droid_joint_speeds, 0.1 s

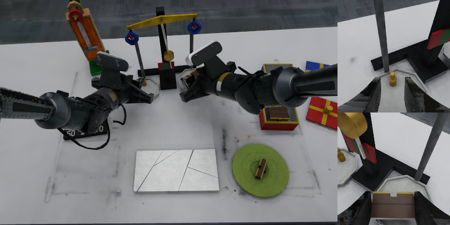R joints 29 115 -55 -14 -21 7, 433 -44 67, 68 46 -57, 57 -82 1, 46. L joints -23 112 -45 1 -34 -5, 429 113 71, 78 -33 -52, -39 -92 0, 25. Camera 17 -2 569, 52 5 -85, -2 -100 -7

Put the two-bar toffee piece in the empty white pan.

[0.02, 0.10, -0.10, 0.31, 0.02, -0.19, 0.63, 0.00, 0.00, 0.00, 0.00, 0.00, 0.00, 0.73]
